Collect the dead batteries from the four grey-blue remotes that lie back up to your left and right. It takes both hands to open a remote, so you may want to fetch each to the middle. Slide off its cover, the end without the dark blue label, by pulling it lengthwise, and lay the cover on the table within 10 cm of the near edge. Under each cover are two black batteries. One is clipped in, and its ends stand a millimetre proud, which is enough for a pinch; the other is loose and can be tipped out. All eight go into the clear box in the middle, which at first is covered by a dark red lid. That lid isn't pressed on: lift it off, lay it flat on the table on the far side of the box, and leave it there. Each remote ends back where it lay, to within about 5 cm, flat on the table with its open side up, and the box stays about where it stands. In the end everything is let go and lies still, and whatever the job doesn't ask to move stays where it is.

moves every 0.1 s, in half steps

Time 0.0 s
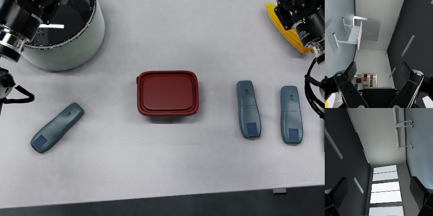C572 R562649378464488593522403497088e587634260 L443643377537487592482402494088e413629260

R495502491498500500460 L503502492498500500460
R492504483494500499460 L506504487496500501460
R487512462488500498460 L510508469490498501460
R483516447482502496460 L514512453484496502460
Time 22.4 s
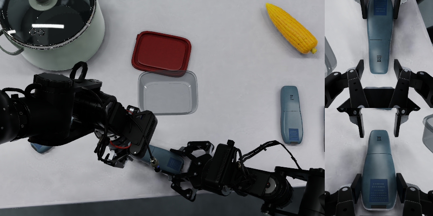C572 R501714287424557531462500407053e597638249 L482712295520598493464501407062e438600278

L507510495
L507510493498504502500
L507508493
Re499494508 L507504495
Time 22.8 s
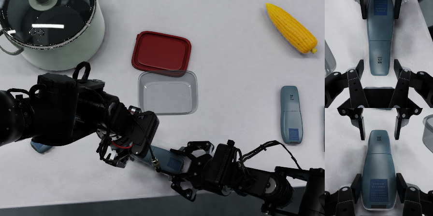C572 R501714286424557531462500407053e597638250 L482713295519598493464500407062e439601279

Re499494508 L505502495
L505502495
L505502495
L505502495
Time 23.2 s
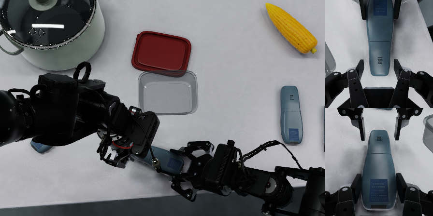C572 R501714286424557531463500407053e597637250 L483713295519598492463500407062e439601279

L502502496
hold
hold
hold
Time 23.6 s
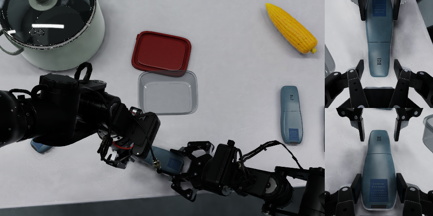C572 R501714286424557531463500407053e597637250 L483713294519598492463500407062e439601279

L500500500500500500460
L500500500500500500460
L500500500500500500460
L500500500500500500460
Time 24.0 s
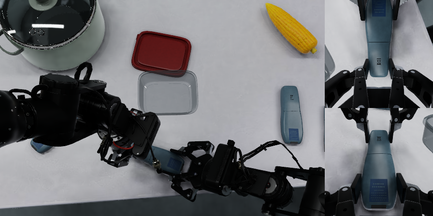C572 R501714286424557531463500407053e597637250 L483713294519598492463500407041e439601279

L500500500500500500460
L500500500500500500460
L492500503
L483500508
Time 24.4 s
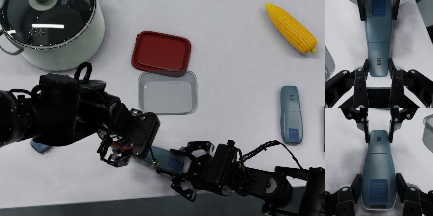C572 R501714286424557531463500407053e597637250 L483713294520598492462500408041e439601278

L466494514
L447490521
L441478519502492502490
L457466509502486500490
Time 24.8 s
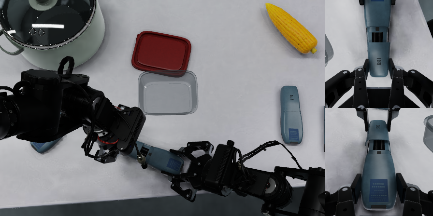C572 R501714286424557531463500407053e596637251 L475711296520598492464499407041e434598278

L463476487502476500490e467462492
L467490474502466500490e465472489
L467496461500464502490
L469496462500464500490
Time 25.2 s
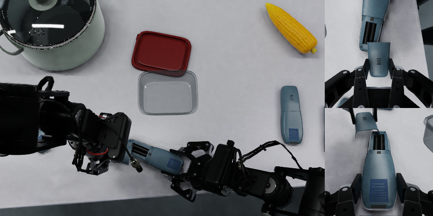C572 R501714286424557531463500407053e596637251 L469709290520598497486500401041e427594276

L473496460500464500490
L471498458498462500490
L473498458498464498490
L473498458498464500490
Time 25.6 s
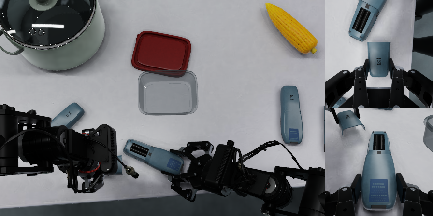C572 R501714286424557531463500407053e596637251 L464709282520598502511500401041e418594272

L483498474498478500490
L484502480500482500490
L482502482502476500490
L483504474498478500490
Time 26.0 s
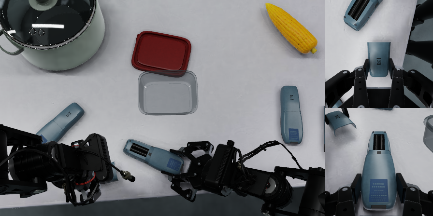C572 R501714286424557531463500407053e596637251 L461710277520598505526500403041e413596270

L490508487498488500490
L495512495
L496514499
L498514500500496498490
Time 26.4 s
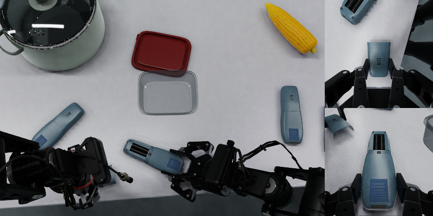C572 R501714286424557531463500407053e596637251 L460712276520598506530500405041e412598269

L498514498
L498514498
L500510498
L500504500
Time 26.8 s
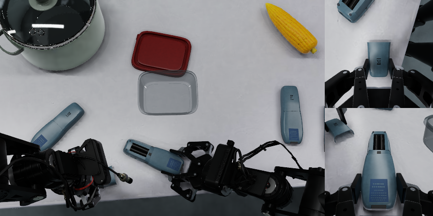C572 R501714286424557531463500407053e596637251 L460715275520598506531499405041e412600269

hold
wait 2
L500500500500500500514
L500500500500500500512
L500486500500500500509
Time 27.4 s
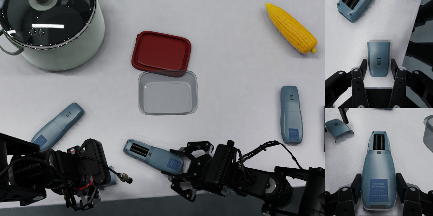C572 R501714286424557531463500407053e596637251 L460714275520598506531499405051e412599269

L500472500
L501454506500492502500
L506442515500486502500
L519458527499478504500
